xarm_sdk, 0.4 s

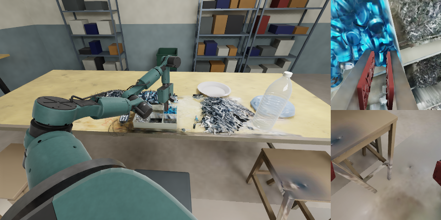R 662 -409 -67, 81 -1 -58, -3 -100 -2, 86. L 578 555 62, -13 -15 -98, -90 -41 18, 9. Base. Head 47 36. Camera 88 43 574, 55 59 -59, 72 -69 -1
right.set_servo_cartesian([661.7, -409.1, -66.5, -178.0, -54.3, -3.5])
right.set_gripper_position(850)
left.set_servo_cartesian([577.9, 555.1, 62.1, 169.7, -4.8, -64.7])
left.set_gripper_position(92)
base.move(0.0, 0.0, 0.0)
head.move(47.0, 35.9)

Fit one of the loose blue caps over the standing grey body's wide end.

right.set_servo_cartesian([661.7, -409.1, -66.5, -177.9, -54.3, -3.6])
left.set_servo_cartesian([577.5, 555.4, 55.9, 169.7, -4.8, -64.7])
left.set_gripper_position(102)
